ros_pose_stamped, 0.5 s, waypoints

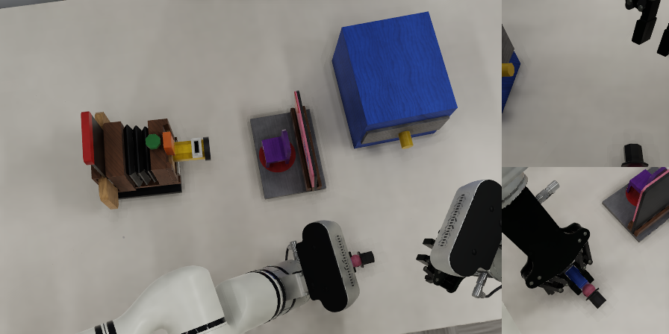R 233 -216 131, 19 28 -94, 83 -56 0, 16. L 241 -118 48, 17 -60 -78, -99 -11 -12, 16. Camera 168 24 921, 26 -4 -97, -14 -99 0
right_pose: {position: {x: 0.2332, y: -0.2163, z: 0.1315}, orientation: {x: -0.870, y: -0.464, z: -0.150, w: 0.078}}
right_gripper: {position: 0.0162}
left_pose: {position: {x: 0.2411, y: -0.1179, z: 0.0477}, orientation: {x: 0.692, y: -0.643, z: 0.280, w: 0.171}}
left_gripper: {position: 0.0158}

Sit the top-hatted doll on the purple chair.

right_pose: {position: {x: 0.2334, y: -0.2165, z: 0.1314}, orientation: {x: -0.870, y: -0.463, z: -0.151, w: 0.078}}
right_gripper: {position: 0.0157}
left_pose: {position: {x: 0.2453, y: -0.1135, z: 0.0592}, orientation: {x: 0.688, y: -0.647, z: 0.282, w: 0.166}}
left_gripper: {position: 0.0000}
